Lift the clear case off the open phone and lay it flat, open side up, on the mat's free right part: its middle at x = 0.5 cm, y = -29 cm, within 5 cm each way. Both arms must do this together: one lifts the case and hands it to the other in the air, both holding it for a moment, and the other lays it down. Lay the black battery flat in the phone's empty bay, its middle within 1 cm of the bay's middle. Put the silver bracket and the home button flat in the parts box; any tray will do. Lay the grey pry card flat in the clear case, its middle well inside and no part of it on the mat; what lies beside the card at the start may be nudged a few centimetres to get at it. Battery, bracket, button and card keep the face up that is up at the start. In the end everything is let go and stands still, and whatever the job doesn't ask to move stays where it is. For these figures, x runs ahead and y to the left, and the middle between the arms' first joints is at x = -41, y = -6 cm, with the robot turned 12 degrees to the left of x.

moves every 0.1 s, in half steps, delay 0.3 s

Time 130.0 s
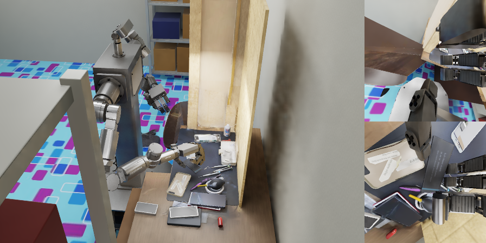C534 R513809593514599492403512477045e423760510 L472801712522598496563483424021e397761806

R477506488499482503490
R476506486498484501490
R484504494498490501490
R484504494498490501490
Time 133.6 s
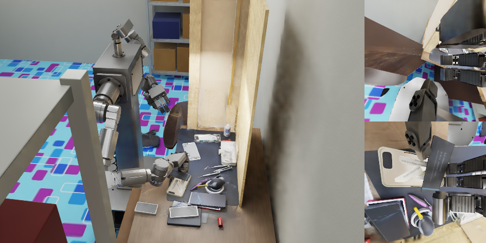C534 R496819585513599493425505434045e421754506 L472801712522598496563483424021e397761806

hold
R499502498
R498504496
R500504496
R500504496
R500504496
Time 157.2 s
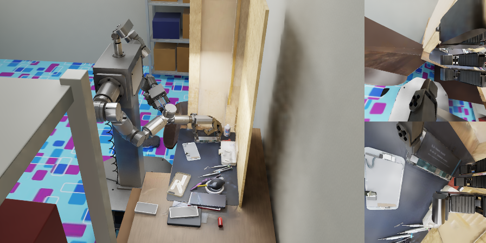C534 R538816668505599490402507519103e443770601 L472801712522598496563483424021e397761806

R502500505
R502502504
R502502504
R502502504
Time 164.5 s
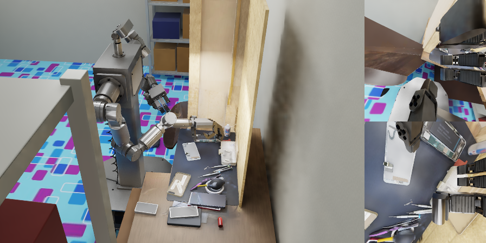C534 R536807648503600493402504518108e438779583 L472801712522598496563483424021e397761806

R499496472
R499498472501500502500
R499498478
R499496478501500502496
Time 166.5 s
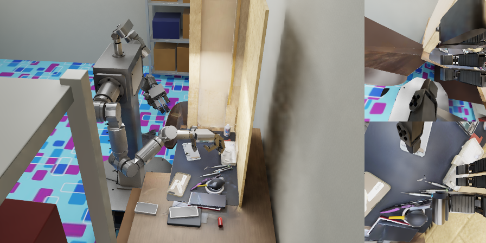C534 R535806619499600496402500518103e438780555 L472801712522598496563483424021e397761806

R500502476
R500502471
R500502471e506486460
R501502473e508484459
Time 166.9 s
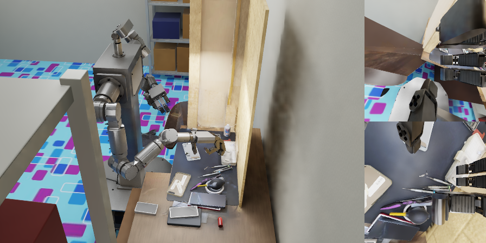C534 R535806614498600497401499517103e437779549 L472801712522598496563483424021e397761806

R504502470
R502504471500498500500
R501502478
R500502480
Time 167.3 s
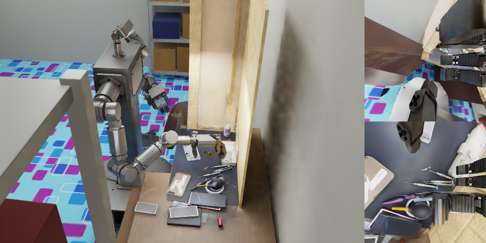C534 R535807607498600497402499517103e438776542 L472801712522598496563483424021e397761806

R500502476
R502502471e505478463
R501502473500498500500e506476460
R503504468
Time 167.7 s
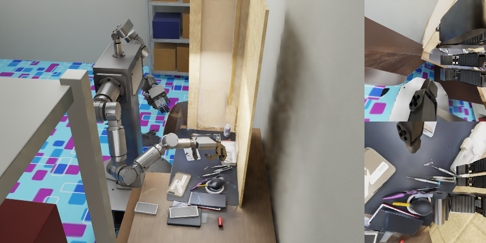C534 R536807603498600497401499516103e438774536 L472801712522598496563483424021e397761806

R502502471
R501502473
R500502480502498499500
R500502480e505478472
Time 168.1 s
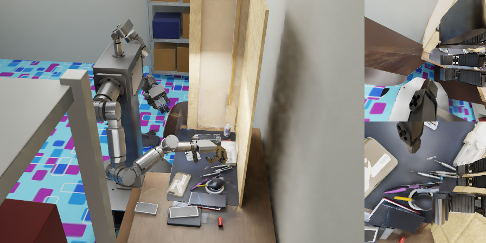C534 R536808597498600498401499515103e438771530 L472801712522598496563483424021e397761806

R502502475e506474469
R503500472
R501502478
R501502482
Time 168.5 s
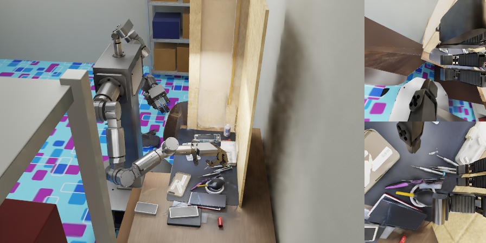C534 R536808593498600500401498515103e437768525 L472801712522598496563483424021e397761806

R501502482
R502502484e503484481
R501502487500498500500e505482482
R500500485
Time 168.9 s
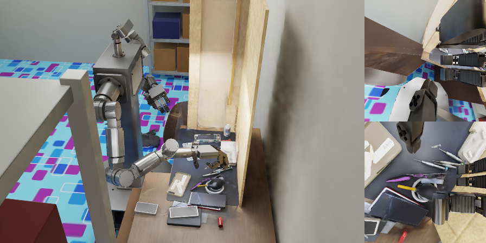C534 R536808587499600498401499514103e437765521 L472801712522598496563483424021e397761806

R500500489
R501500493
R501500493
R501500493
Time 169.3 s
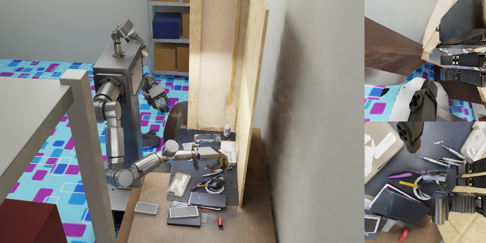C534 R536809584499600499401499514103e437762518 L472801712522598496563483424021e397761806

R499500494
R499500494
R501500493
R499500494
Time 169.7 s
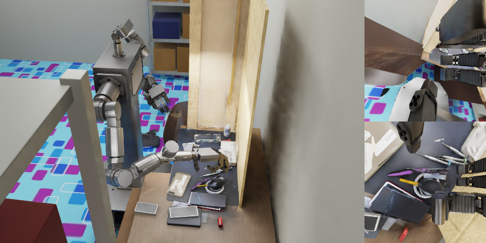C534 R537809583499600498401499514103e437762517 L472801712522598496563483424021e397761806

R500500496
R500500496
R500500496
R500500496e503490492
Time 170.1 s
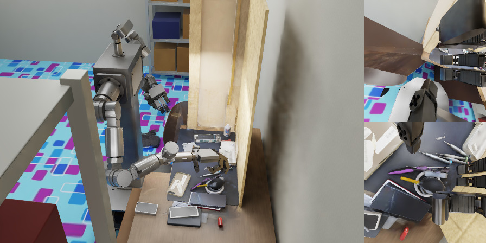C534 R537809581499600498401499514103e436761517 L472801712522598496563483424021e397761806

R500500496e503490492
R501500493
hold
R500500496
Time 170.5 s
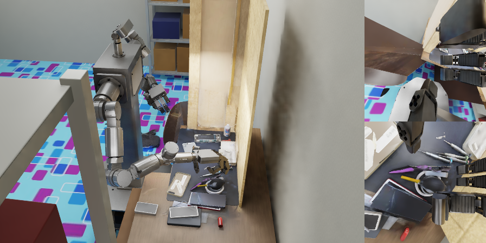C534 R537809580499600499401499514103e436760516 L472801712522598496563483424021e397761806

R500500496
R500500496
hold
hold
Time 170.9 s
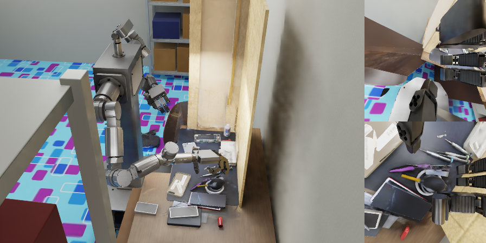C534 R537810579499600499401499514103e436760515 L472801712522598496563483424021e397761806

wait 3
R509508496500496500500
R518514492499494503500
R522514490499494503500
R524512489501494502500
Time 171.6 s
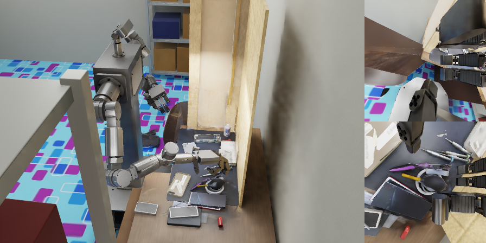C534 R537810579498600499401499513103e437759515 L472801712522598496563483424021e397761806

R521512493499494503500
R519510494
R510506498
R504510500500498500500
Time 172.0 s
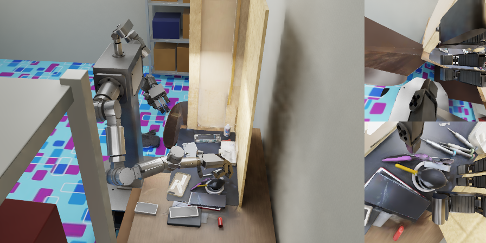C534 R541813576497600498400497509103e440757515 L472801712522598496563483424021e397761806

R504516498
R504516498
R503514501
R501508502
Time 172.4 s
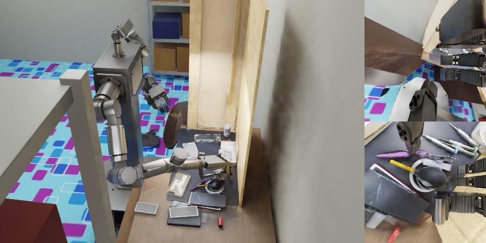C534 R543816576496600497400496507103e442757516 L472801712522598496563483424021e397761806

R500508500
R500512500
R500512500
R500506500
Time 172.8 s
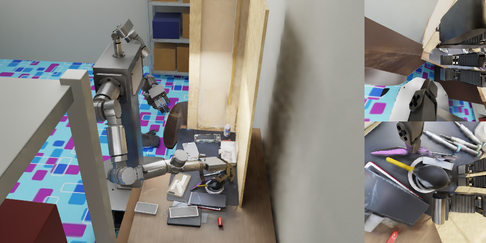C534 R544818575496600497400496507103e442759517 L472801712522598496563483424021e397761806

R497500497500496504500
R494498496501494506500
R497498493501496506500
R498500495
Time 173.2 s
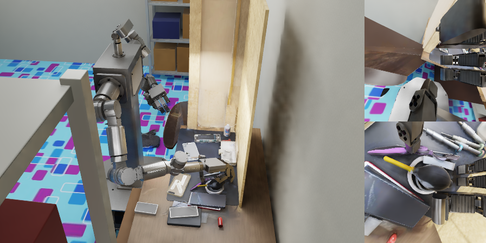C534 R544820576496600498400496506104e441759518 L472801712522598496563483424021e397761806

R498498495499496503500
R496498495499492503500
R498498495500492500500
hold
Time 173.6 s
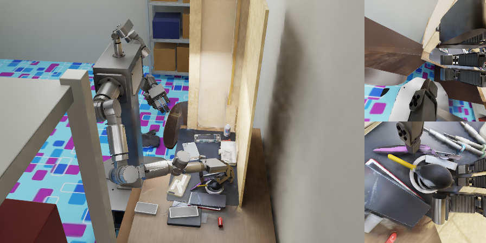C534 R543820575492600498400492503104e444755516 L472801712522598496563483424021e397761806

R498500496498494501494
R498500496498492501494
R500498496500492500505
R500500496500494500500
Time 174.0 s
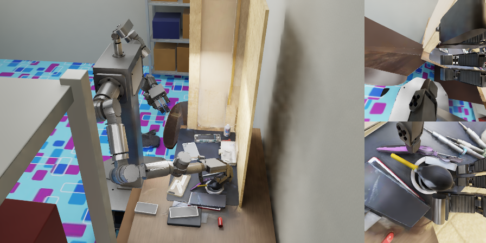C534 R542820574491600497400491498100e445753514 L472801712522598496563483424021e397761806

R500500496498494501500
R498500496498492501500
R500498496500492500500
R498500496
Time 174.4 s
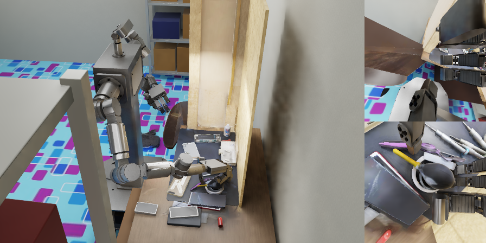C534 R542820573491600496401491493097e446751513 L472801712522598496563483424021e397761806

R498500496500494500496
R498500496498492501500
R500498496498492501500
hold
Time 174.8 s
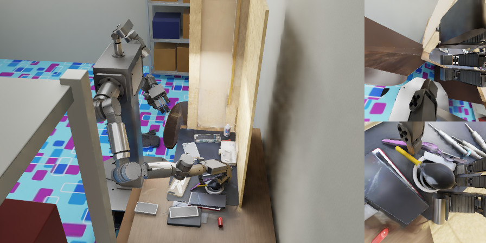C534 R541820573491599495401490487095e447749513 L472801712522598496563483424021e397761806

Re495506502
Re495508502
hold
hold
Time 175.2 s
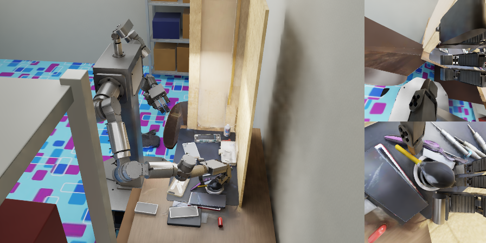C534 R542820572490599494402490484092e448748513 L472801712522598496563483424021e397761806

hold
hold
hold
hold
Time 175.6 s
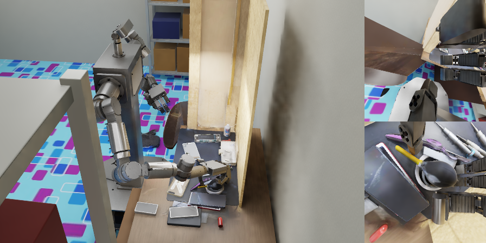C534 R541820571490599493402489484092e448748513 L472801712522598496563483424021e397761806

hold
R498502501502500495500
R498504501502502490500
R495506502501502493500
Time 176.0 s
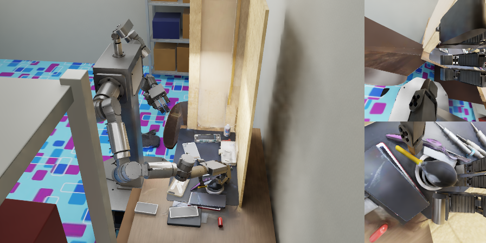C534 R541820571490599493402489484092e447749513 L472801712522598496563483424021e397761806

R497504499500500491500
R497504499501500488500
R497502499502502490500
R497504499502500490500
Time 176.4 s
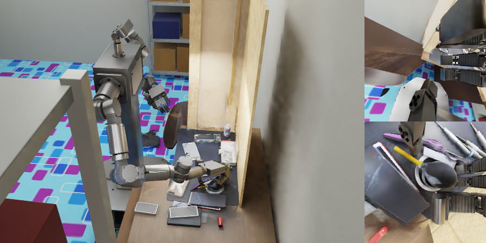C534 R541821571496600494401495484092e443754514 L472801712522598496563483424021e397761806

R497506497502500490500
R497502499501502493500
hold
hold
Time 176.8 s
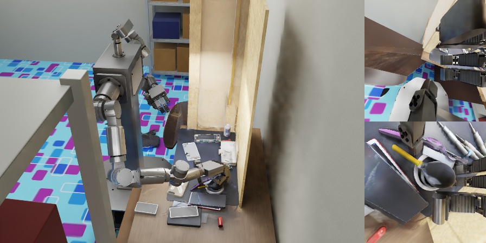C534 R541821571504600496401503484091e438759516 L472801712522598496563483424021e397761806

R500502496501500497493
R500502496501500497493
R498502501500500500496
R499500498
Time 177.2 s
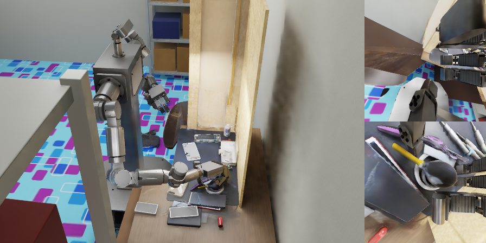C534 R541821571506600496401505485088e436761518 L472801712522598496563483424021e397761806

R503500497
R500502500
hold
hold
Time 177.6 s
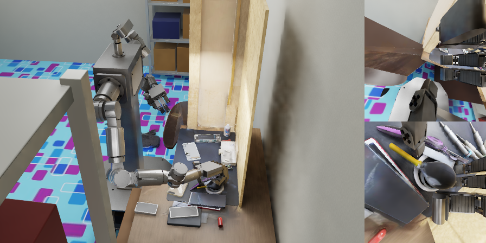C534 R541821571506600497401505485077e436762518 L472801712522598496563483424021e397761806

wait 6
R501490502
R499478503
R494466505
R493460508
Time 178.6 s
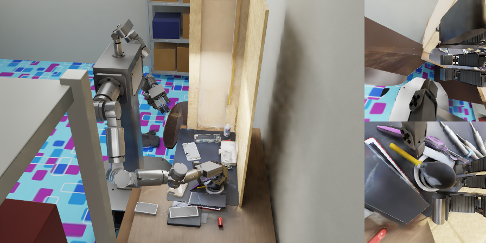C534 R541821571506600497401505485077e436762518 L472801712522598496563483424021e397761806

R492466506
R493474503
R496486502
hold
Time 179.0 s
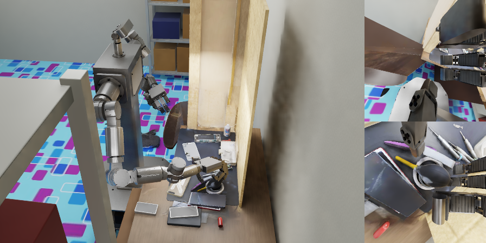C534 R540815573506600497401505485077e436758514 L472801712522598496563483424021e397761806

hold
hold
hold
hold
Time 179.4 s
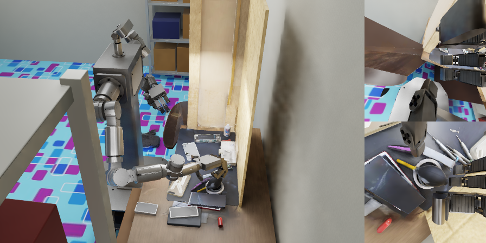C534 R539812573506600497401505485077e436756512 L472801712522598496563483424021e397761806

hold
hold
R489500500498496501500
R477498502499492503500
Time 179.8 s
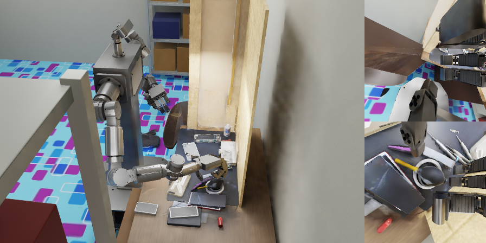C534 R539812573506600497401505485077e436755512 L472801712522598496563483424021e397761806

R473498499499492503500
R473498499497492503500
R480498500499496503500
R480500500499494503500
R476500500499492503500
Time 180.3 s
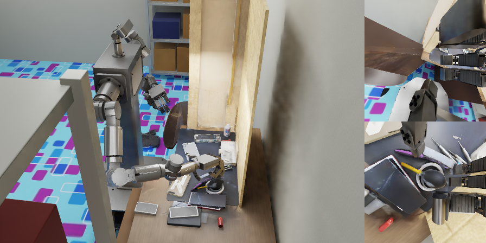C534 R534811573505600496402504480077e435753509 L472801712522598496563483424021e397761806

R474500501499492503500
R472500501499490503500
R471500500499490503500
R473500499499492503500
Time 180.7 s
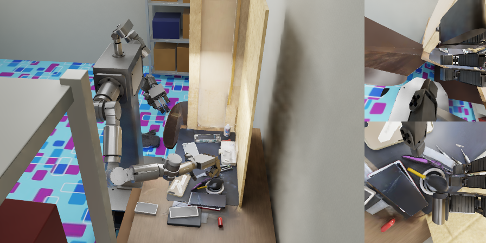C534 R530811573503600495403502476077e434750507 L472801712522598496563483424021e397761806

R476502500501490502500
R475506498500488500500
R472508497500488500500
R472508497501488502500
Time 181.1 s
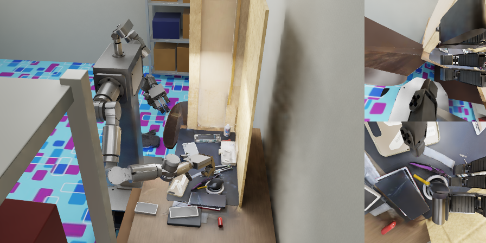C534 R524811574501600495405500469077e432748505 L472801712522598496563483424021e397761806

R474508496500488500500
R484504498500492500500
R482506499502492499500
R477512497502488499500e485514507
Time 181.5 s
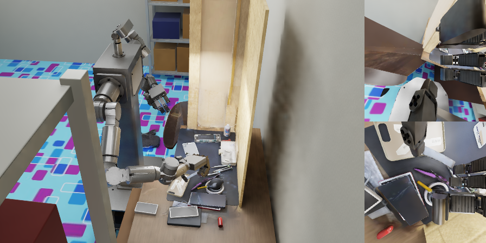C534 R518812574501600496408499460077e430748504 L472801712522598496563483424021e397761806

R476512495502488499500
R479510496501488497500
R479508498502490499500
R488504499502492499500
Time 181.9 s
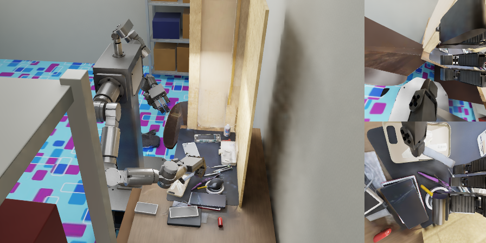C534 R514814573502600496412500453077e428749504 L472801712522598496563483424021e397761806

R488506499500492500500
R486508498500492500500
R488506499502494499500
R488504499502494499500
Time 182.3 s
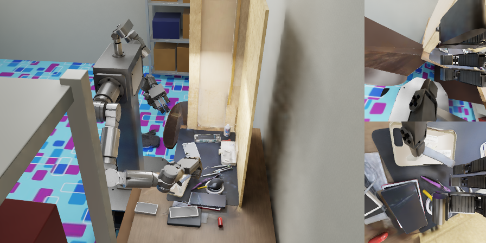C534 R509816572503600498416501446077e426751505 L472801712522598496563483424021e397761806

R488504499500494500500
R488506499500494500500
R490504498
R493504499501496497500
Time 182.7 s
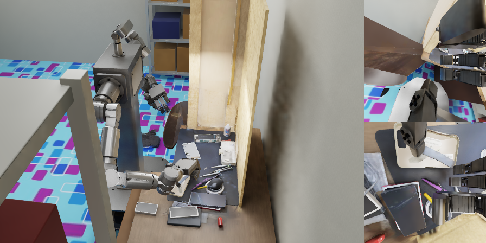C534 R507817572504600498419502442077e426751505 L472801712522598496563483424021e397761806

R493504499
R493502499500496500500
R495502498
R496502502
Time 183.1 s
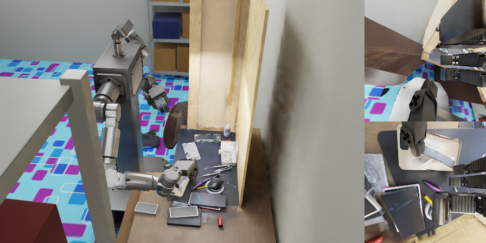C534 R505818571505600499421503439077e426751506 L472801712522598496563483424021e397761806

R496502500500498500500
R496502500500496500500
R496502500
R497502499502498499500
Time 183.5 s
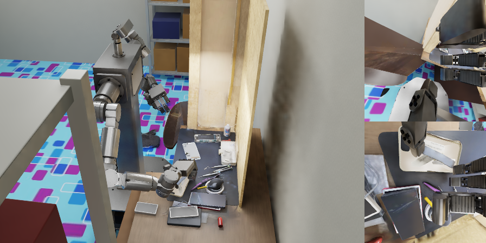C534 R504818571505600499422504438077e426752506 L472801712522598496563483424021e397761806

R497502499
R496502500500496500500
R495502498
R496502500
